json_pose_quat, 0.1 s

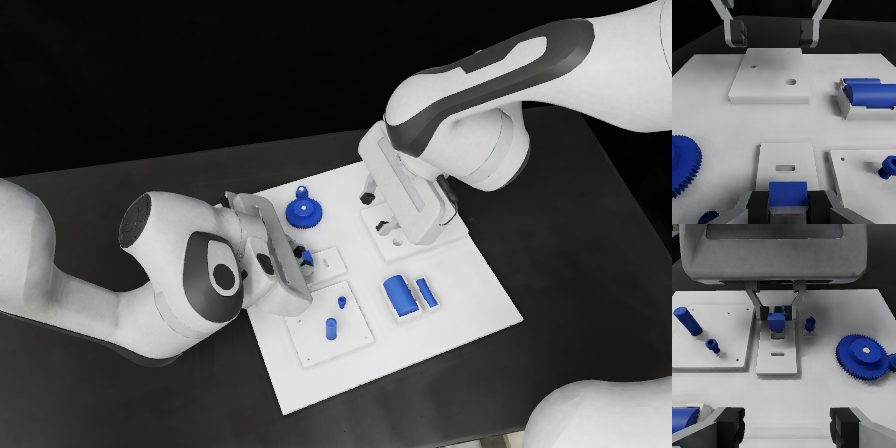R 493 -154 95, -10 57 -82, 99 17 0, 49. L 460 -31 52, 12 -69 -71, -98 -18 0, 19. Camera -8 16 796, 57 -12 -81, -21 -98 0
{"right": {"position": [0.493, -0.154, 0.095], "rotation": [0.229, -0.614, -0.730, -0.195], "gripper": 0.049}, "left": {"position": [0.460, -0.031, 0.052], "rotation": [0.245, 0.710, -0.594, 0.289], "gripper": 0.019}}

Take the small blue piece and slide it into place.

{"right": {"position": [0.492, -0.154, 0.094], "rotation": [0.228, -0.614, -0.731, -0.193], "gripper": 0.050}, "left": {"gripper": 0.000}}
